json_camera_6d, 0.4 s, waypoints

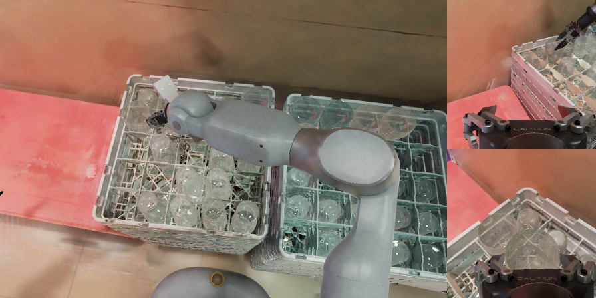R -177 -114 935, -36 -13 92, 79 -57 23, 88. L -560 73 748, 52 -36 77, 79 55 -27, 101. Camera 1667, 0 -37 -93
{"right": {"position": [-0.177, -0.114, 0.935], "rotation": [-0.497, -0.811, -0.309, 0.790, -0.570, 0.226], "gripper": 0.088}, "left": {"position": [-0.560, 0.073, 0.748], "rotation": [0.329, -0.752, -0.571, 0.786, 0.553, -0.275], "gripper": 0.101}}

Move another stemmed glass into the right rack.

{"right": {"position": [-0.163, -0.174, 0.797], "rotation": [-0.493, -0.808, -0.322, 0.790, -0.571, 0.223], "gripper": 0.073}, "left": {"position": [-0.560, 0.073, 0.748], "rotation": [0.329, -0.752, -0.571, 0.786, 0.553, -0.275], "gripper": 0.101}}
